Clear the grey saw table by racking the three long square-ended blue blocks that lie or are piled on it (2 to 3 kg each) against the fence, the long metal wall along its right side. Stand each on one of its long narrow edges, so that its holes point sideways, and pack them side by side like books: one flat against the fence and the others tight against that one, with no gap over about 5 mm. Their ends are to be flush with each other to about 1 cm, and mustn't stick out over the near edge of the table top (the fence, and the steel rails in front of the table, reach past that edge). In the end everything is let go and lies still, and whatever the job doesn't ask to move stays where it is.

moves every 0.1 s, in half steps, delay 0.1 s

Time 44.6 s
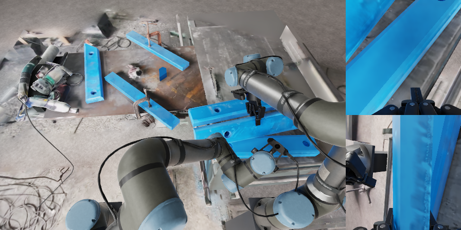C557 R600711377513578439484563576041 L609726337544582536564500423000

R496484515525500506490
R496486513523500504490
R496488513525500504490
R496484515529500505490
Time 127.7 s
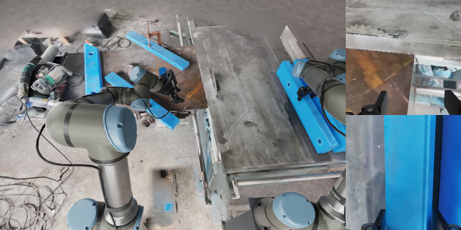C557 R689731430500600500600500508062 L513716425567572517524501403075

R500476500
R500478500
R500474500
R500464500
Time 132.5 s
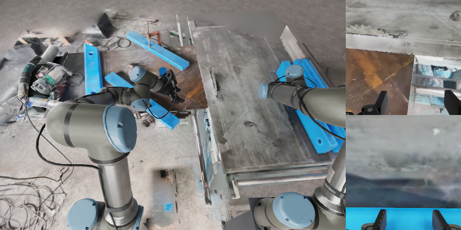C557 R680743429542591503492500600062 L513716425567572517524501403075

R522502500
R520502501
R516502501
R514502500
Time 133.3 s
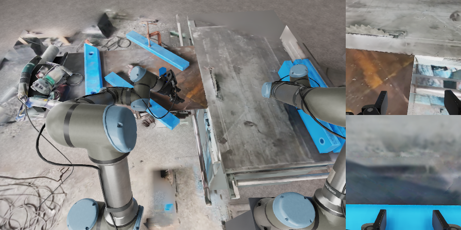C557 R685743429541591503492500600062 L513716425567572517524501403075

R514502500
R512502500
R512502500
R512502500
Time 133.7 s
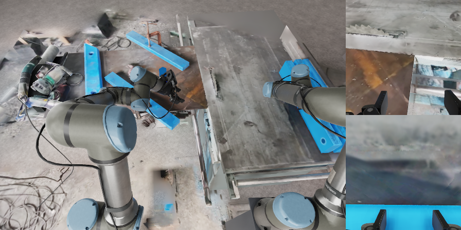C557 R687743430541591503492500600062 L513716425567572517524501403075

R512502498
R510502500
R508502499
R508502501
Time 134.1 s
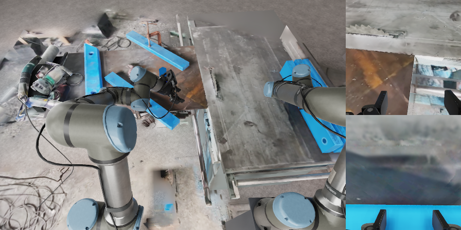C557 R688743430542591503492500600062 L513716425567572517524501403075

R508502499
R508502499
R508502499
R508502499
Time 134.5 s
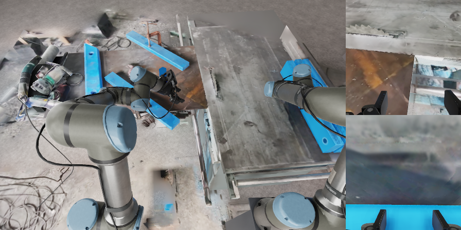C557 R689743430541591503492500600062 L513716425567572517524501403075

R510502498
R508502499
R508502499
R508502499
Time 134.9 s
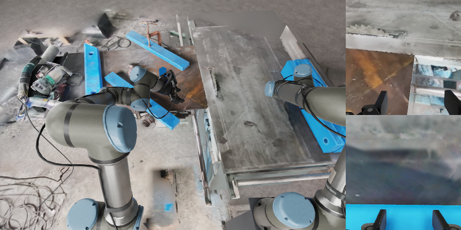C557 R690743430541591503492500600062 L513716425567572517524501403075

R508502499
R508502499
R506502499
R506502499
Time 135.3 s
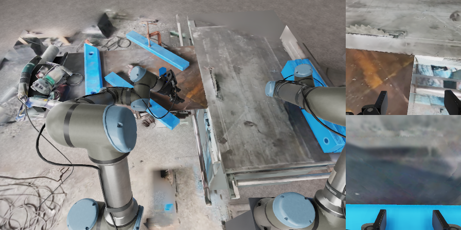C557 R691743430541591503492500600062 L513716425567572517524501403075

R504502499
R504502499
R504502499
R504502499
R504502499
R504502497
R504502497
R504502497
R504502497
R504502497
R504502497
R493496497500500498526
R483488497500500498526
R483488497500500498525
R488482498500500500512
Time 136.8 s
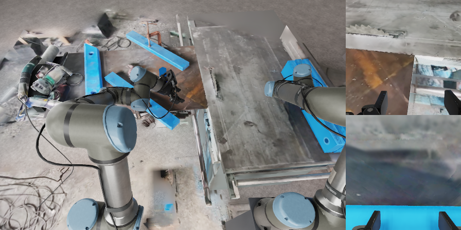C557 R689742430542591503492500600082 L513716425567572517524501403075

R491478497
R488468498
R488470500
R490468502
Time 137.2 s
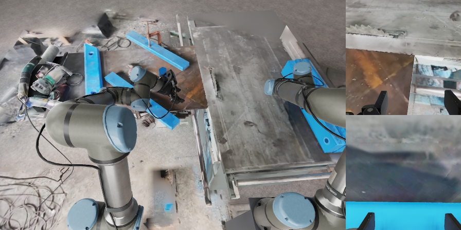C557 R687738429542591503492501600088 L513716425567572517524501403075

R494468501
R494466501
R494466499
R494466499
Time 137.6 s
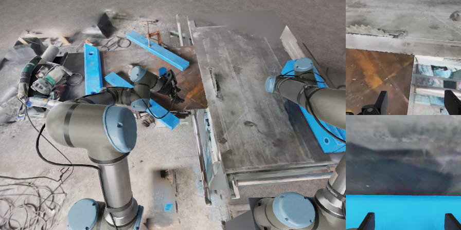C557 R686733429542591503492501600088 L513716425567572517524501403075

R496472501
R496472501
R496470501
R494464499
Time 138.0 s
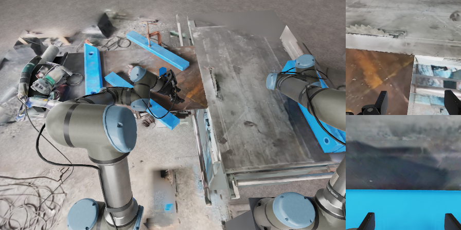C557 R685727429542591503492501600088 L513716425567572517524501403075

R494466501
R494466501
R496472501
R496472499
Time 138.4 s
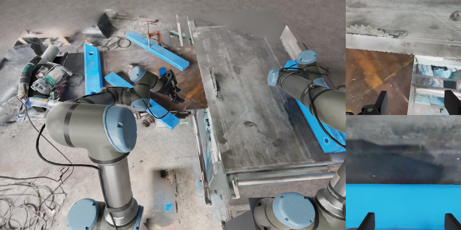C557 R684722429542591503492501600088 L513716425567572517524501403075

R496470499
R494466501
R494464501
R494466501
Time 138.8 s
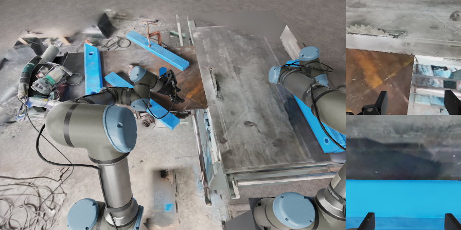C557 R683716429542591503492501600088 L513716425567572517524501403075

R496472501
R498484500
R500494500
hold
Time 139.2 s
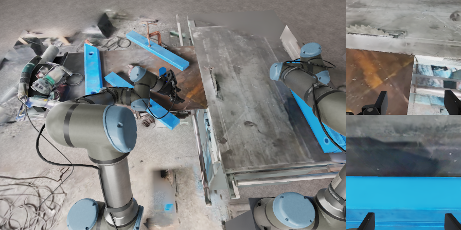C557 R682712429542591503492501600088 L513716425567572517524501403075

hold
hold
hold
hold
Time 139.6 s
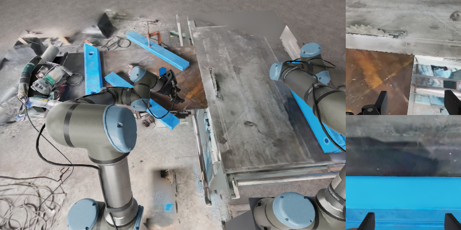C557 R682712429542591503492501600088 L513716425567572517524501403075

hold
hold
hold
hold
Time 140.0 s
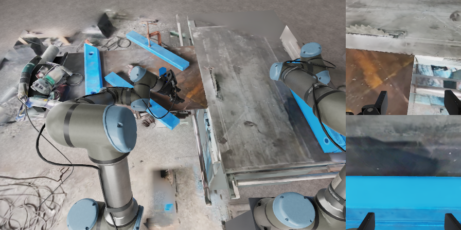C557 R683712429542591503492500600088 L513716425567572517524501403075

hold
hold
hold
hold
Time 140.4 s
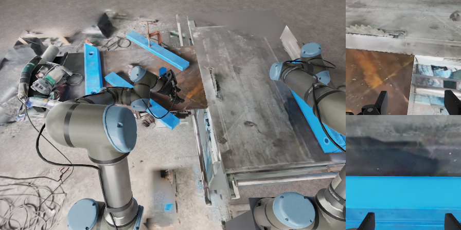C557 R683712429542591503492500600088 L513716425567572517524501403075

done
